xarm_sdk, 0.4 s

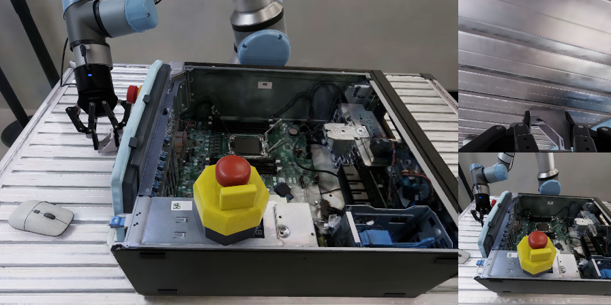R 354 314 18, -18 68 -71, -97 -25 0, 41. Camera 111 772 480, -5 -69 -73, -100 3 5
arm.set_servo_cartesian([354.0, 314.1, 18.3, -180.0, 45.0, -75.4])
arm.set_gripper_position(403)

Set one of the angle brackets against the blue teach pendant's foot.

arm.set_servo_cartesian([352.9, 314.1, 16.6, -179.9, 45.1, -75.3])
arm.set_gripper_position(601)
